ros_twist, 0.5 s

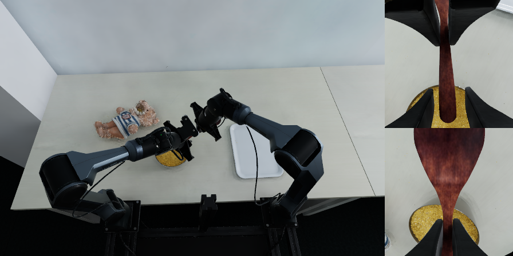R 281 -11 176, 10 23 -97, -81 -55 -21, 8. L 243 44 168, 48 -37 -80, -81 -54 -23, 33. Camera -143 22 931, 49 0 -87, -2 -100 -1

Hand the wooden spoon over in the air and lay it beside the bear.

right_twist: {linear: {x: 0.000, y: 0.000, z: 0.000}, angular: {x: 0.00, y: 0.00, z: 0.00}}
right_gripper: {position: 0.000}
left_twist: {linear: {x: 0.000, y: 0.000, z: -0.001}, angular: {x: -0.01, y: 0.00, z: -0.01}}
left_gripper: {position: 0.034}
